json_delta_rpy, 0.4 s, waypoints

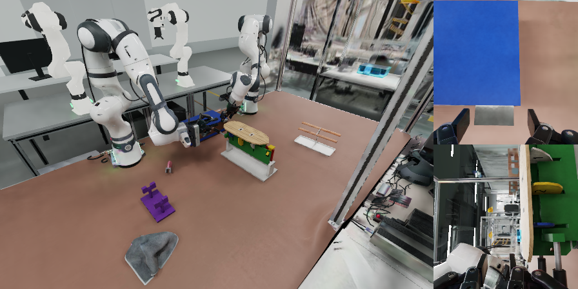R 302 -108 248, 19 98 2, 1 1 -100, 29. L 122 137 107, -43 -2 -90, -3 100 0, 72. Camera 1050 -716 775, -63 52 -58, 64 77 0

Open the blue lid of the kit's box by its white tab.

{"right": {"position": {"x": -0.1, "y": -0.3, "z": -0.9}}, "left": {"position": {"x": 2.0, "y": -5.1, "z": -4.4}, "rotation": {"roll": 0.4, "pitch": -0.7, "yaw": -0.5}}}
